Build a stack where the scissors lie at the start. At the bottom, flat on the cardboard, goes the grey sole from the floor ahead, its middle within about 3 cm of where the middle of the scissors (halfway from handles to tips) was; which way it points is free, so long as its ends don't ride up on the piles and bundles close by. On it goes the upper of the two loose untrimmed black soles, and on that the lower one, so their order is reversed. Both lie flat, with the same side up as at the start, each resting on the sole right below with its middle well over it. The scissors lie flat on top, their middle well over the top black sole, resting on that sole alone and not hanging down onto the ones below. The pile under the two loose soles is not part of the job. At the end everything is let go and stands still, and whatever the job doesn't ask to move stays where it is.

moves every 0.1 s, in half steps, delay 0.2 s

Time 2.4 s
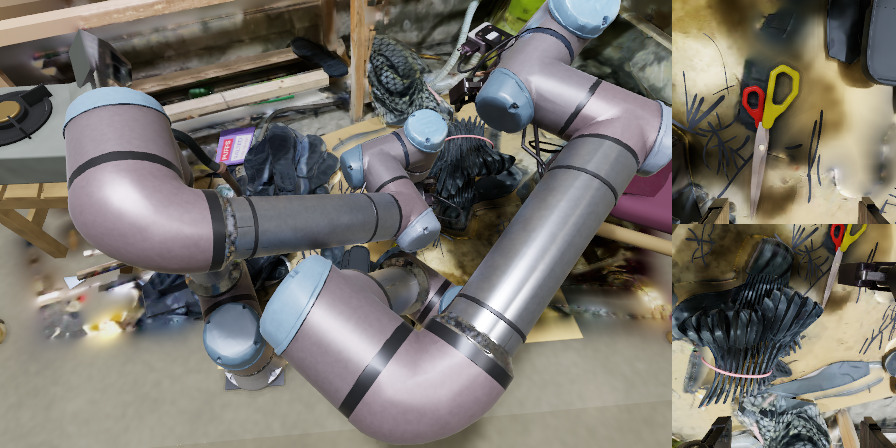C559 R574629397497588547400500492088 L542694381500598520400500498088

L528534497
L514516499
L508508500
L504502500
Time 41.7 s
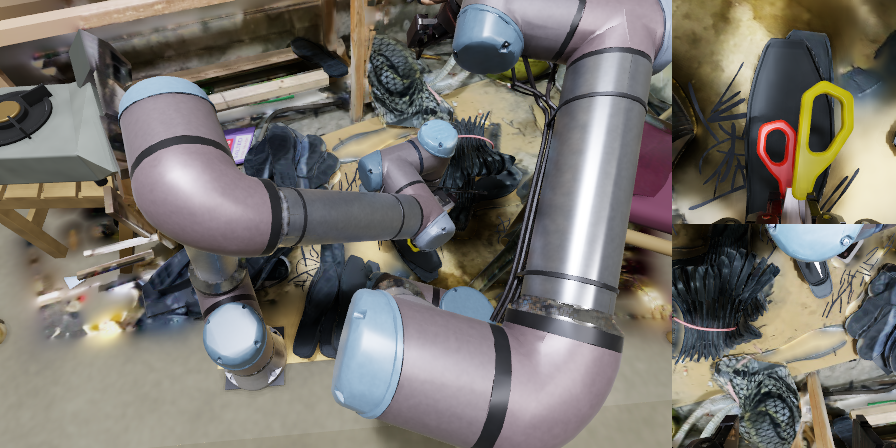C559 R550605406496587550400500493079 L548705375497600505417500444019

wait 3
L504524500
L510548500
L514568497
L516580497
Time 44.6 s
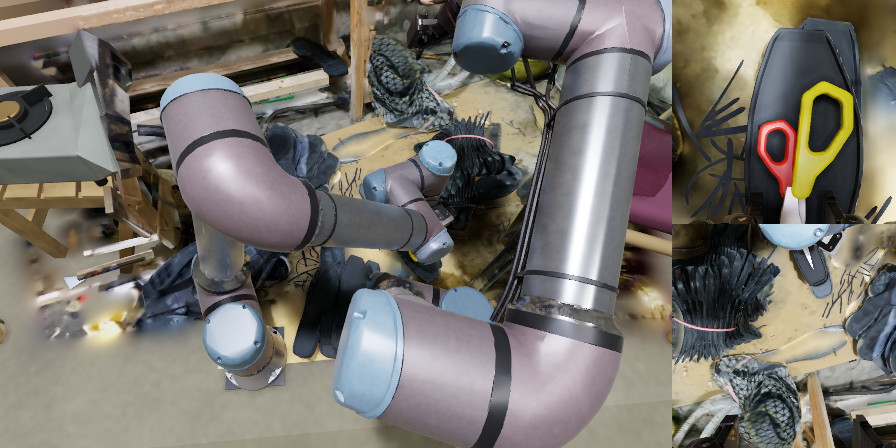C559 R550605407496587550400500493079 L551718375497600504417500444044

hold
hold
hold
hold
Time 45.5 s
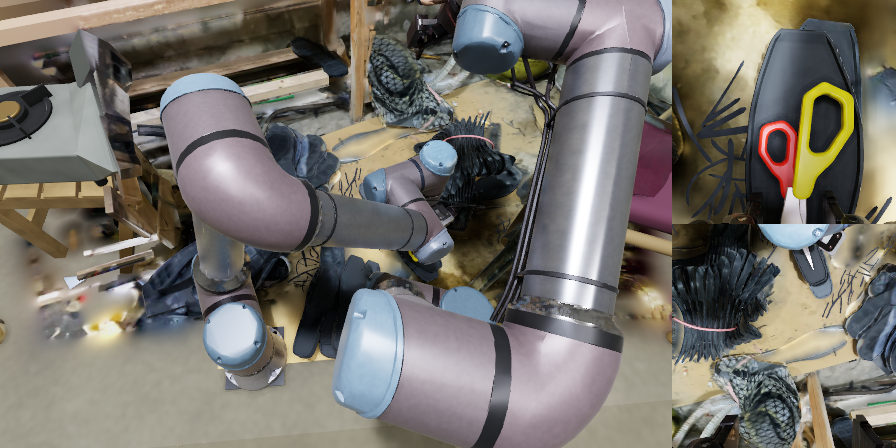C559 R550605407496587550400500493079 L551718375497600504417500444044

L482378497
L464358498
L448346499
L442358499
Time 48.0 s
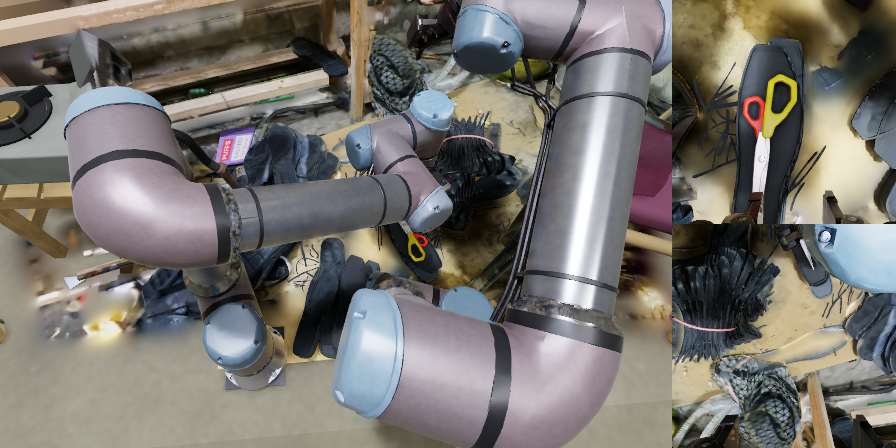C559 R550605407496587550400500493079 L541687374497600504417500444044

done
